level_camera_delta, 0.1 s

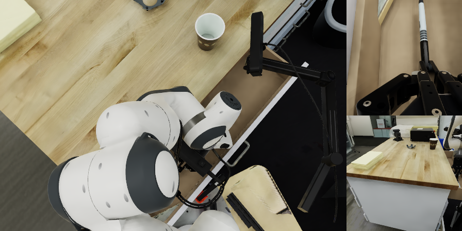R 26 1138 123, -38 82 -42, -74 0 67, 10. Camera 1207, 0 97 26, 100 0 0

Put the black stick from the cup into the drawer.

R499512501500499500490
